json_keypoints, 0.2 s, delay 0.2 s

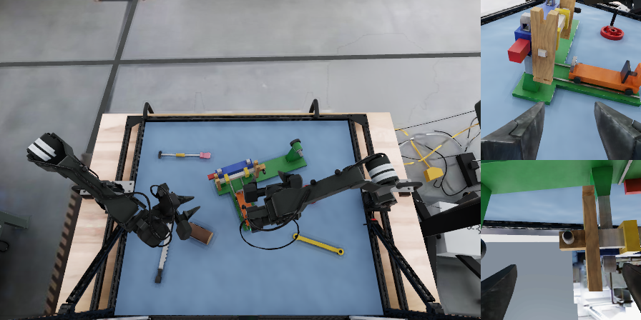R 55 -70 140, 83 18 -53, -20 98 1, 79. L -35 172 122, 46 -78 -42, -84 -54 9, 36. Camera -301 10 1031, 42 1 -91, 0 -100 -1
{"right": {"points": [-44.5, -91.8, 203.7, 65.0, -118.8, 139.3, 44.7, -21.5, 140.7]}, "left": {"points": [-90.8, 265.6, 172.3, -58.8, 156.6, 124.5, -11.7, 187.1, 119.6]}}

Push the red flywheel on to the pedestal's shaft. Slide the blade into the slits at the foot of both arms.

{"right": {"points": [-48.7, -94.3, 200.2, 58.5, -126.0, 134.0, 42.4, -27.5, 136.0]}, "left": {"points": [-108.5, 267.7, 173.2, -73.0, 162.3, 120.3, -27.7, 194.8, 115.4]}}
